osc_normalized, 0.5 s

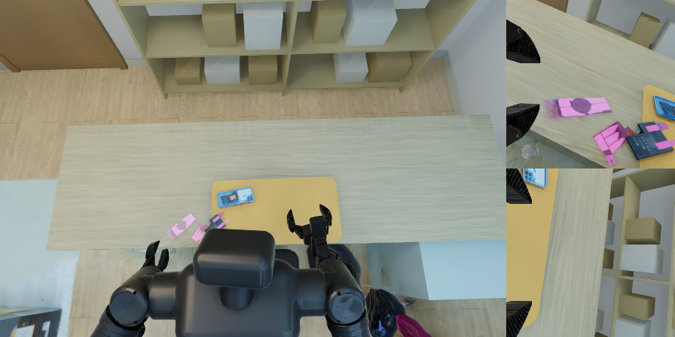R 277 -230 219, 83 11 -55, 15 -99 3, 105. L 146 346 102, 82 -3 -57, -53 -41 -74, 49. Camera 46 -44 1406, 31 1 -95, -2 -100 -1

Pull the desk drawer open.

[0.000, 0.000, 0.000, 0.000, 0.000, 0.000, -1.00, -0.224, 0.260, -0.284, 0.429, -0.036, -0.262, 0.08]
